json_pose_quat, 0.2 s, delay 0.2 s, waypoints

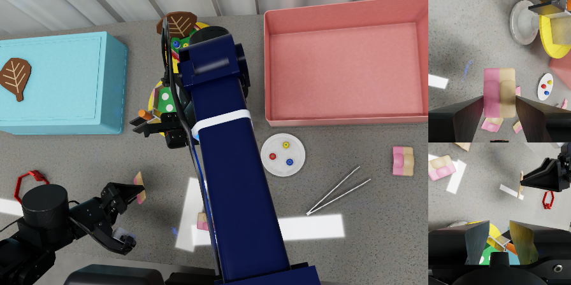R 391 -36 197, -28 57 -77, -21 75 63, 27. L 295 87 120, 40 -50 -77, 43 -64 64, 39. Camera 322 -210 726, 13 21 -97, 3 -98 -21
{"right": {"position": [0.391, -0.036, 0.197], "rotation": [0.098, 0.146, -0.931, -0.321], "gripper": 0.027}, "left": {"position": [0.295, 0.087, 0.120], "rotation": [0.317, 0.897, 0.283, 0.124], "gripper": 0.039}}

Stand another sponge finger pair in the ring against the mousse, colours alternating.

{"right": {"position": [0.382, -0.032, 0.198], "rotation": [0.127, 0.122, -0.931, -0.319], "gripper": 0.026}, "left": {"position": [0.331, 0.022, 0.152], "rotation": [0.414, 0.859, -0.072, 0.294], "gripper": 0.001}}
